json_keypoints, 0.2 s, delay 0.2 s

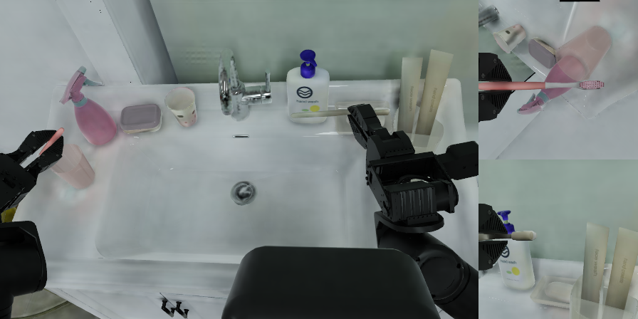R 511 -83 202, 90 26 -35, -35 -3 -94, 9. L 447 503 217, 89 -8 -45, 39 65 65, 11. Camera -2 6 879, 51 16 -84, 8 -99 -13
{"right": {"points": [402.9, -113.9, 243.8, 516.0, -82.3, 215.5, 505.9, -83.0, 188.8]}, "left": {"points": [339.9, 512.9, 270.6, 452.7, 513.3, 226.7, 440.5, 492.9, 206.3]}}

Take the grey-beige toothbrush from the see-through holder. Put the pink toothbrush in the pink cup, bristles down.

{"right": {"points": [398.6, -105.7, 238.4, 510.0, -73.8, 205.5, 502.7, -73.6, 186.9]}, "left": {"points": [380.4, 478.7, 276.8, 495.4, 500.0, 248.2, 494.2, 483.0, 237.7]}}
